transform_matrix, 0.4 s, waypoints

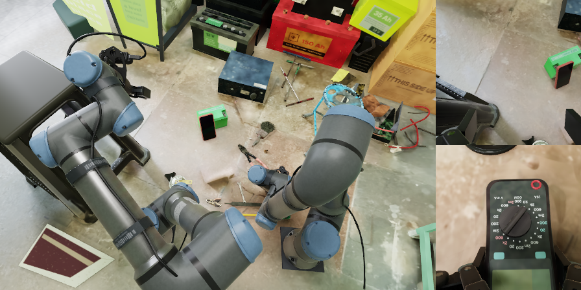R 283 -236 12, 16 -47 -87, -95 -32 0, 67. L 377 361 530, 51 2 -86, 0 -100 -2, 88. Camera -159 45 1177, 49 2 -87, 7 -100 2
right matrix: 0.278 -0.947 0.162 0.283 -0.820 -0.322 -0.473 -0.236 0.500 -0.001 -0.866 0.012; gripper: 0.067
left matrix: 0.861 0.003 0.508 0.377 -0.008 -1.000 0.021 0.361 0.508 -0.022 -0.861 0.530; gripper: 0.088

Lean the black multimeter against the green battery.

right matrix: 0.171 -0.974 0.150 0.301 -0.889 -0.218 -0.402 -0.218 0.424 -0.065 -0.903 0.051; gripper: 0.026
